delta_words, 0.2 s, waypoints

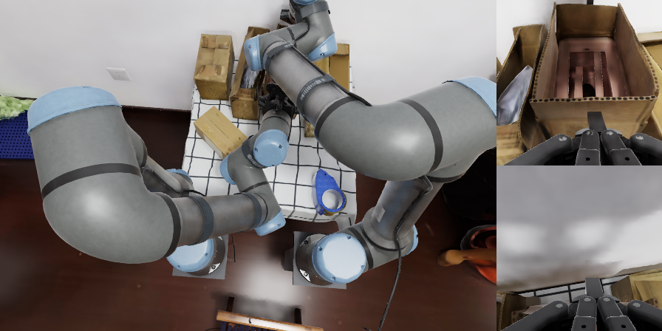R 169 750 742, 12 86 50, 97 0 -23, 0. L 104 766 488, 18 55 82, 98 1 -21, 1. Camera 966, 0 95 32, 100 0 0

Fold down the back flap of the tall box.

R left 4 down 7 near 19 tipnear 1 close 1 L right 0 tipaway 0 close 1
